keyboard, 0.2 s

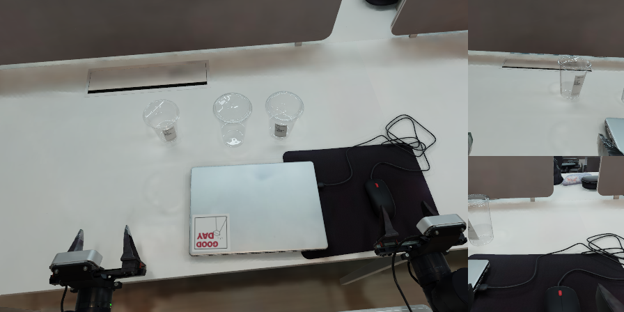R 335 640 217, -12 11 99, 99 4 11, 88. L -258 617 162, -8 6 99, 99 -6 8, 88. Camera 790, -1 88 47, 100 2 0

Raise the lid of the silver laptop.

R> a4 f3 k1 j1 x40 L> d7 r1 w5 k1 e1 x40
